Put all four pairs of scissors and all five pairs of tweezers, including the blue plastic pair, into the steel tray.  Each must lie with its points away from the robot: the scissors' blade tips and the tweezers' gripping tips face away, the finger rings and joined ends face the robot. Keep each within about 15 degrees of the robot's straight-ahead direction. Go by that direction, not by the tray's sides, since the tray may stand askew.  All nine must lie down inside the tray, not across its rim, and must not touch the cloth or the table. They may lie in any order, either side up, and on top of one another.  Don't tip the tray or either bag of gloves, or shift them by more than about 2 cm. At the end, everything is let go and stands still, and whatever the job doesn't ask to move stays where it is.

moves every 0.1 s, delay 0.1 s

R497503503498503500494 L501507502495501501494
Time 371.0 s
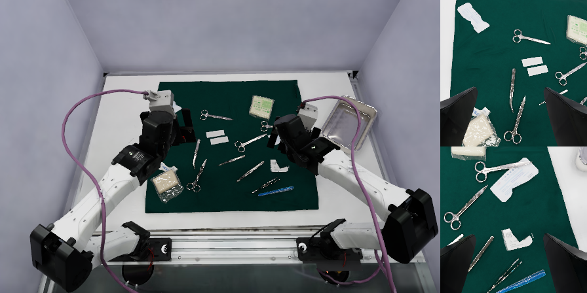C560 R556700374514564576596511474087 L466680376511544589598482497087

R493507506496506500494 L503513504491503502494
R485514514490514501481 L506530509479506505480
R477515522488521503484 L509539514471508506484
R472516528486528505474 L511548517463510508474
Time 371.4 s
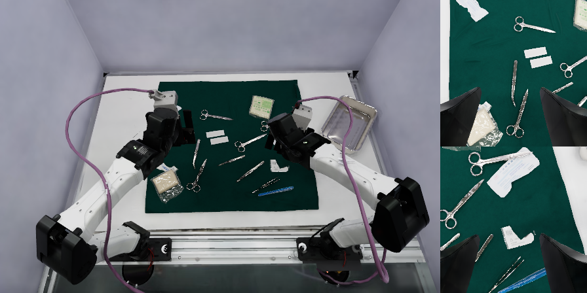C560 R552706378519571568594507467067 L468688379511559580599486497066

R473521527484533506484 L513557513458512509485
R472528526481539509484 L513566510451513512485
R469532526478543511493 L513571508446513513494
R469537522477544514495 L511571505447512514500
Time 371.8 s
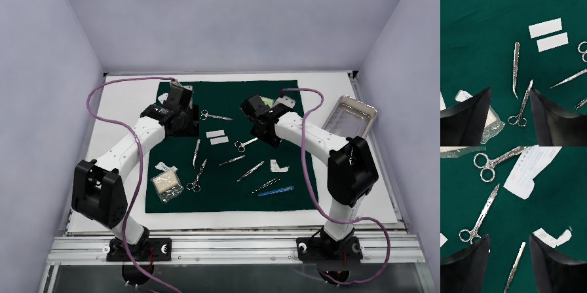C560 R540714388530581550582505443049 L472705387510585551599493493049

R474539517477543515500 L506569499449510514500
R489530503481534511500 L499549488461508511500
R498518493486525507500 L494527483473505507500
R504504487491515503500 L490505480484503504500
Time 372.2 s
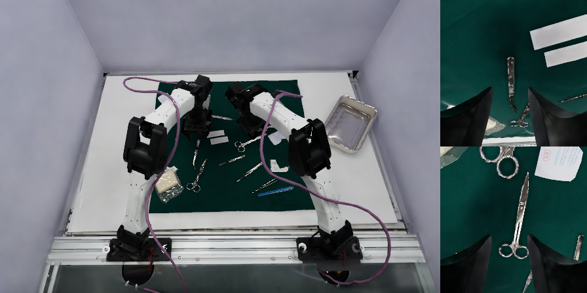C560 R530728398531592524557503418046 L477729393500600509599501487046

R504495490495509501500 L491491487492502502500
R504493495497506500500 L494491494496502500500
R504494497498504500500 L495493496497501500500
R505496497498503499500 L495494496497501500500
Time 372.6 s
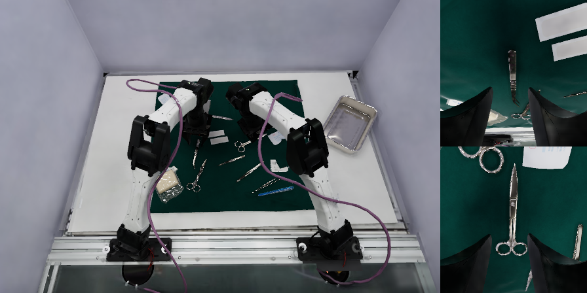C560 R529728396530594518550500413046 L476730389498600501599502485046

R505497497498503499500 L495494497497501500500
R506497497498503499500 L495494497
R506497497498503499500 L495495498
R506497497498502499500 L495495498
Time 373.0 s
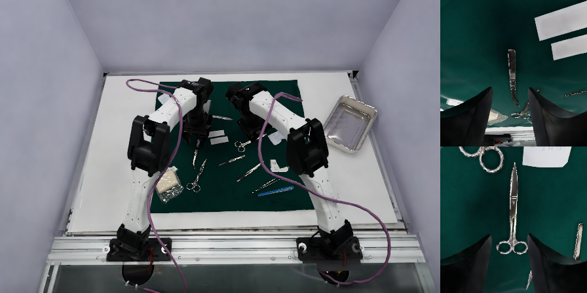C560 R529728396530594517550500413046 L476729389499600501599502485046

R506497497498502499500 L495495498
R506497498498502499500 L495495498
R506497498498502498500 L495495498
R506497498498502498500 L495495498
R506497498498502498500 L496496498
R506497498498502498500 L497499498
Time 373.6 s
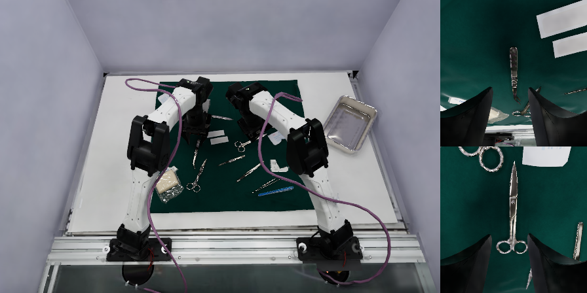C560 R529728396530594517550500413046 L475728390499600501599501485046

R506497498498502499500 L499500497
R506498498
R506498498
R506498498
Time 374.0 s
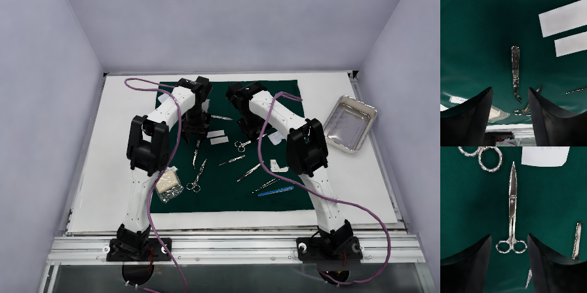C560 R529728396530594517549500413046 L475728389499600500599501485046

R505504499500503496500 L501504493
R504509499501504493500 L502509488499500501500
R504516499501504492500 L503517483498499501500
R505521500502504492500 L504522481
R504521500502503493500 L505520490502498499500
R504520500503502495500 L507517497505498498500
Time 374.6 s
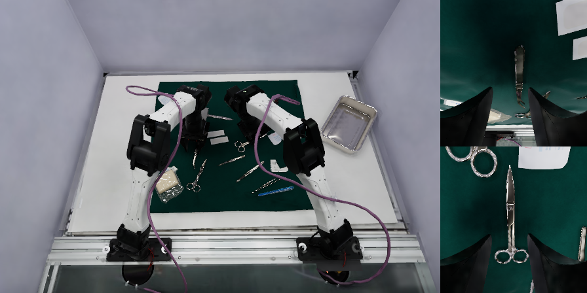C560 R530733396534593515546497411046 L473735384496600493599503484046

R504519501502501496500 L508511503506498497500
R504518500502501496500 L508514503505498498500
R504514500501501497500 L508514503504498499500
R504514500501501497500 L508514503503498499500
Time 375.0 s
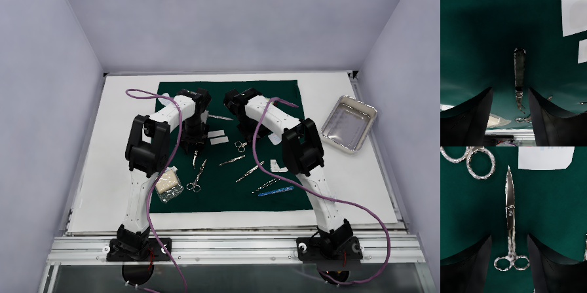C560 R530735396535592516546498411046 L473737383497600495599502484046

R504514499500500497500 L508514503503498499500
R504514499500500497500 L508514503503498499500
R504514499500500497500 L508514503503498499500
R504514499500500497500 L508514503503498499500
R504513499500500497500 L508514503503498499500
R504513499500501497500 L508514503503498499500
R504514499500501497500 L508514503503498499500
R504514499500501497500 L508514503503498499500
R504514499500500497500 L508514503503498499500
R504514499500500497500 L508514503503498499500
R504514499500501497500 L508514503503498499500
R504510499500501497492 L508510503503498499492
R504507499500501497492 L508507503503498499492
R505507499500501497460 L508507503503498499460
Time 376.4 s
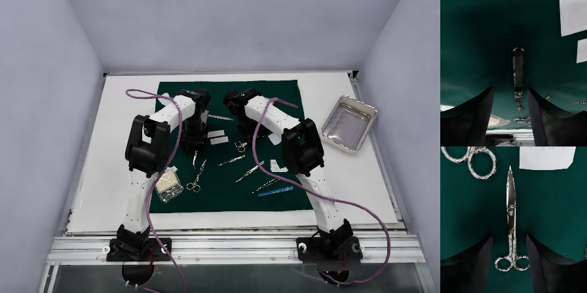C560 R529735396535592517546499411041 L474737383498600495599501484041

R505507498499500497461 L506507502503498500461
R506507497499500496473 L504507502503498501473
R505507497499500497491 L503507501502498501490
R505507497499500497491 L503507501502498501490
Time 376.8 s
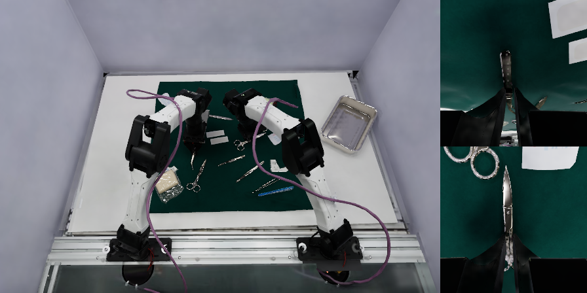C560 R529736396535592517545499411009 L475737383500600496599500484011

R505507497499500497491 L503507501502498501489
R505500497499500497491 L503501501502498501490
R505492497499500497491 L503496501502498501490
R509474498499499497491 L503481500502498501490
R512457499499498497491 L503467500502498501490
R530446502500491497491 L508453494502499501490
R547444504500484497491 L511444487502501501490
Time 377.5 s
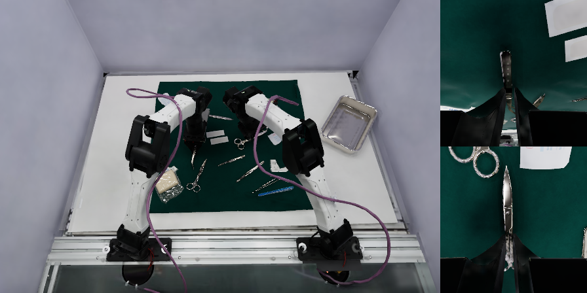C560 R529731396535592517546499411009 L475734384500600497599500485011

R573454505500476497491 L519448470502503501490
R587455513503471499491 L526452458502505501490
R589463519506466501491 L532464449502506501490
R584471524507462502491 L534478443501506501490
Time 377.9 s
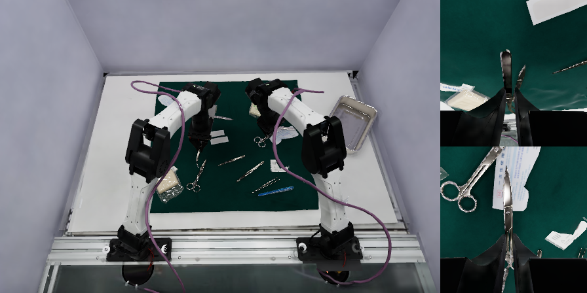C560 R551723396535592517560492420009 L483723378500600498598499480011

R577477525506459503491 L533491441500506502490
R574477525506457503491 L532497444500505502490
R574473526507457503491 L532502450502504501490
R575469525508456503491 L532506455504503499490
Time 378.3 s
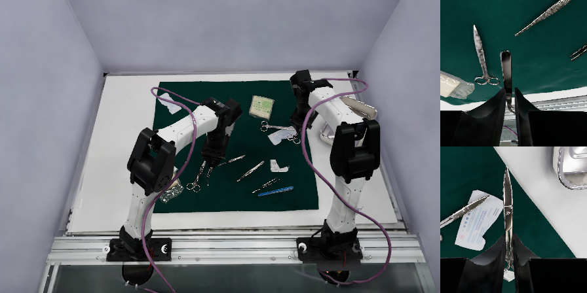C560 R582721400524594525583494445009 L496722357497600495595501468011

R575472523508456502491 L525512467504501498490
R575477522508455502491 L519516478505500498490
R567483523509458501491 L511513492505498498490
R560491527510461501491 L506510499505497498490
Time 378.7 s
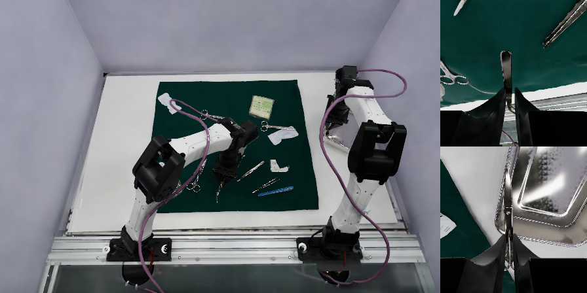C560 R605718402512595530595497470009 L502728347496600495593502463011

R538502522507469501491 L502503503504497498490
R519507518505476501491 L500500502503497499490
R504500515506483501491 L498498501502498500490
R500490516508489500491 L498497500
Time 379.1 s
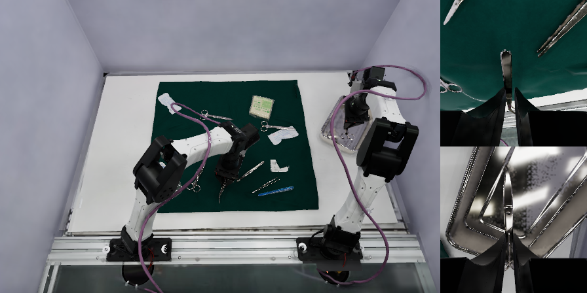C560 R619722404503595532600499493009 L504730348499600497593500464011

R498486517509492500491 L497497499
R499486516508495500491 L497497499
R499486514508496500491 L497497499
R499486514507497500491 L497497499
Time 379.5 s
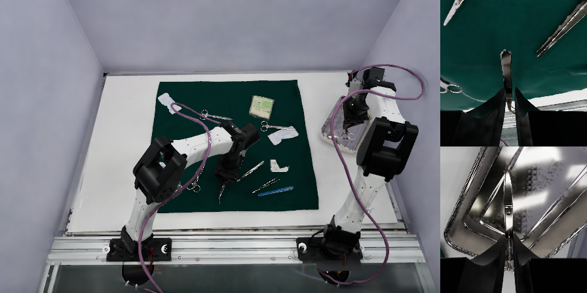C560 R619722405501595533600500498009 L504730348499600497593500464011

R499486514507497501491 L497497499
R499486514507497501491 L497497499
R499486514507497501491 L498497500
R499486513507497500491 L499496501
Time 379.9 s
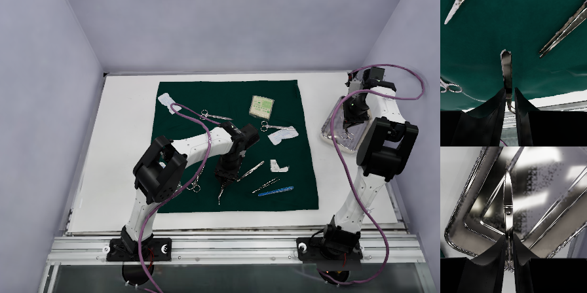C560 R619722405501594533600500499009 L503731347498600497594501465011

R499487513507497500491 L500495501
R500488512506497500491 L500495501
R499489510506498500491 L500495501
R499489510506498500491 L500495501
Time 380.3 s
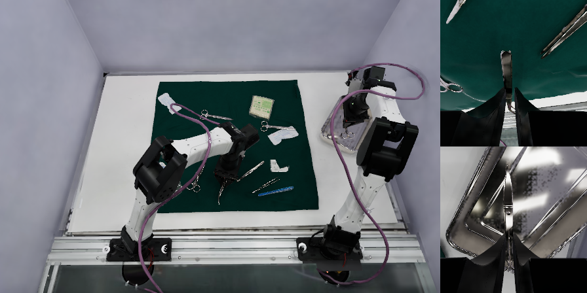C560 R619722406500594534600500500009 L503731347497600498594502466011

R500490510505498500491 L500495500
R500490509505498500491 L500496500
R499490509505498500491 L500497500
R499490509505498500491
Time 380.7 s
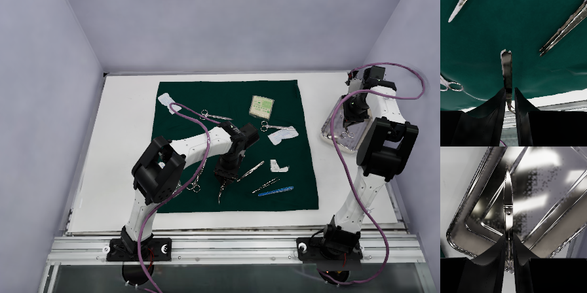C560 R619721406500594534600500500009 L503729348498600499594501466011

R499490509505499500491
R499490509505499500491
R499490509505499500491
R499490509505499500491
R499490509505499500491
R500490508505499500491
R500491507504499500491
R500492505503499500491
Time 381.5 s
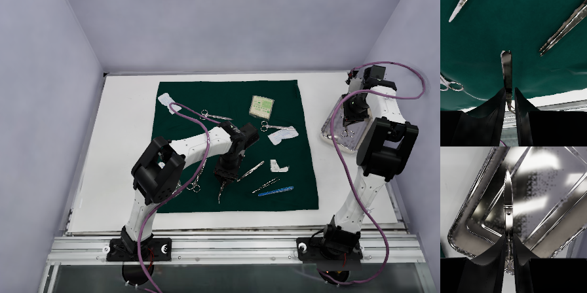C560 R619721408500593536600500500009 L503729348498600499594501466011

R500493503
R500494502
R500495501
R500495501
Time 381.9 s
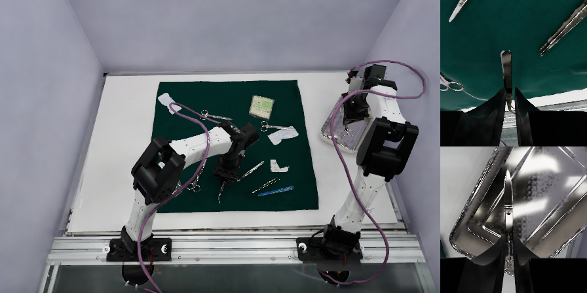C560 R619720408499593537600500501009 L503729348498600499594501466011

R500495501
R500495501
R500495501
R500496501
R500496501
R500496501
R500496501
R500496501
R500503501 L500506499
R500510501 L500512498
R500524502 L499520497
R499538499 L499526497501499500490
R498546496 L500523499
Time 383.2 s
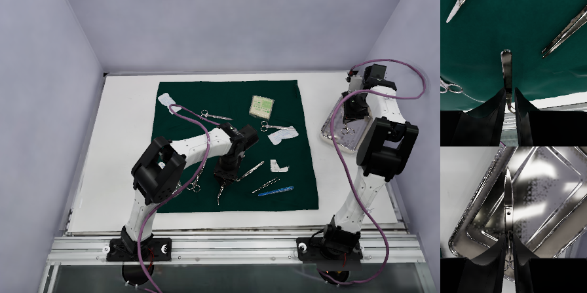C560 R619722410500592540600500501009 L502732347498600498594502466011

R499547497 L502520501
R499540499 L504513503
R499537498 L503511502
R498532495497500501514 L501510500499499500514
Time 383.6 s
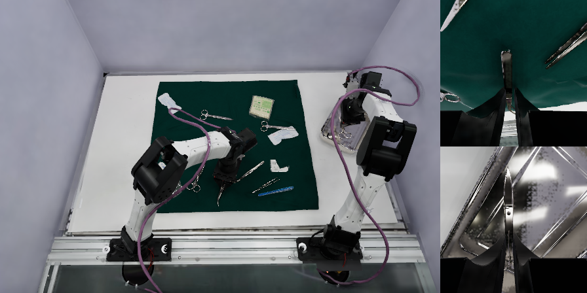C560 R619728411500591542600499501009 L503735347499600500594501466011

R498528492496500502513 L500510499499499501513
R498525491495500502512 L499510498499500501512
R497524491495500502500 L499509498
R497524490494500502500 L499509498
